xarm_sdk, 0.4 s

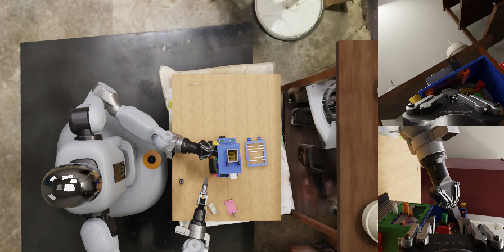R 432 -98 240, 31 93 -19, 1 20 98, 39. L 521 3 256, 86 -29 43, -4 -87 -50, 0. Camera 343 132 1992, 2 1 -100, 99 -12 2
right.set_servo_cartesian([432.1, -98.3, 239.6, 101.1, 2.7, 162.4])
right.set_gripper_position(325)
left.set_servo_cartesian([520.8, 2.9, 256.4, -49.6, -49.0, -141.4])
left.set_gripper_position(0)

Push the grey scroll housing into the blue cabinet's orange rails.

right.set_servo_cartesian([431.9, -98.2, 239.3, 101.3, 2.8, 162.5])
right.set_gripper_position(327)
left.set_servo_cartesian([515.0, 3.6, 257.7, -49.8, -48.9, -141.2])
